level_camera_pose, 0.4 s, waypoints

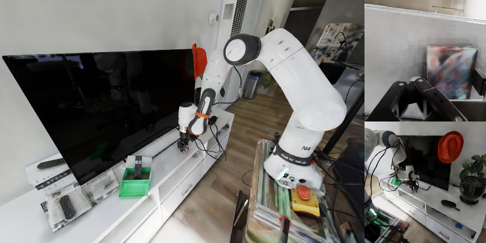R 33 668 713, 0 100 1, -56 1 -83, 60. Camera 678, 2 53 85, 100 -3 0
R508667428500600501444501417060

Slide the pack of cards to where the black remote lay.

R520663441500600500444500417019
